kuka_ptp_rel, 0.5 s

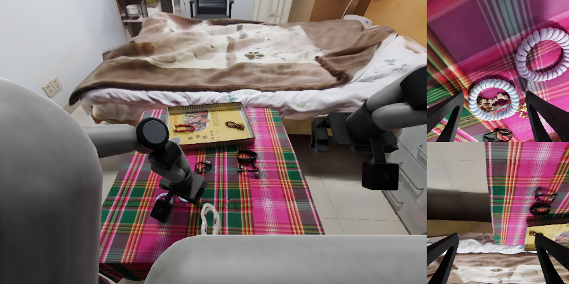R joints 49 97 99 -141 18 -51 -89, 348 -200 216, 32 -1 -95, 2 100 -1, 89. L joints -51 62 -73 -122 -76 -50 -49, 351 147 16, 13 1 -99, 43 90 6, 72. Torso joints 320. Base. Camera 64 62 528, 70 1 -72, 0 -100 -1

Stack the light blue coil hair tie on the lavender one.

L: PTP_REL {A1 0.00, A2 -0.29, A3 0.00, A4 0.42, A5 -0.13, A6 0.12, A7 0.21}
L: GRIP(72.0)
SET_base({forward 0.0, left 0.0, turn_left 0.08})
